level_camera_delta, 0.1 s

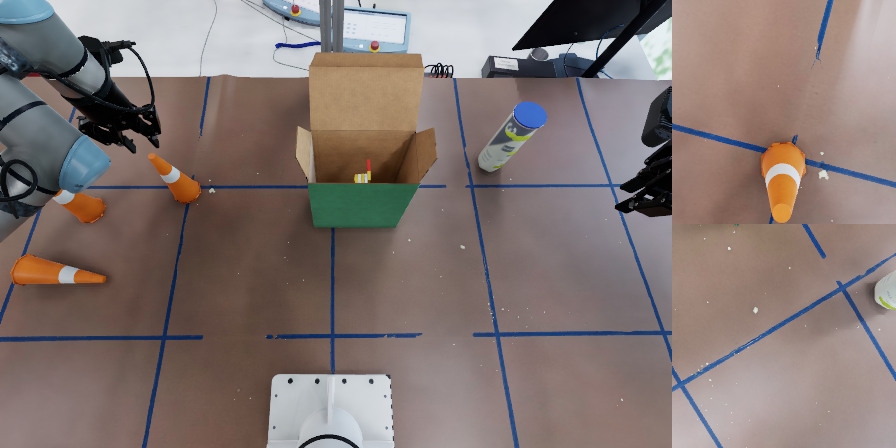R 496 476 229, 0 100 0, 50 0 87, 41. L -406 571 395, 0 100 1, 97 -1 26, 46. Camera 796, 1 94 35, 100 -1 0

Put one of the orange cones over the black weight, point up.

R500500500500500500499 L496513499500499500499
